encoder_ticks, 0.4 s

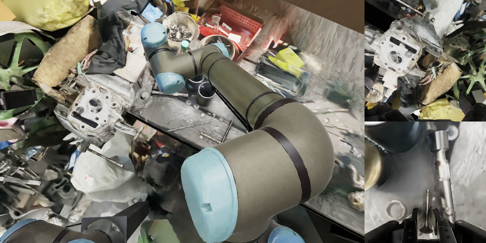R joints 108 -55 90 -125 -90 -54, 591 60 20, 0 0 -100, -96 29 0, 24. L joints 73 -127 111 -103 -82 -16, 372 336 426, 49 0 -87, -2 100 -1, 87. Camera 194 15 815, 28 -4 -96, -4 -100 3
3280,1421,3067,622,1021,1432,24,2874,604,3310,876,1113,1866,87

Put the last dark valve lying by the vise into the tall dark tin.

3281,1423,3072,614,1021,1436,0,2874,604,3310,876,1113,1866,88
